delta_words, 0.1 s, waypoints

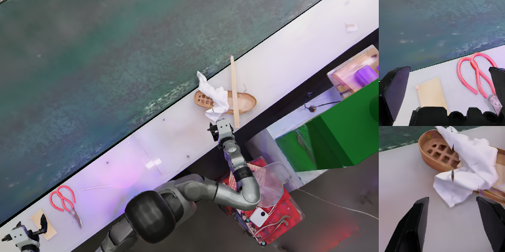R 112 1391 232, -25 62 75, 95 3 30, 48. L -571 1325 -139, -23 60 77, 96 -1 29, 81. Camera 1468, 0 99 15, 100 0 0

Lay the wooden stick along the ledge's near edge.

R right 30 up 6 away 7 tipaway 1 cw 2 open 1 L down 1 tipaway 0
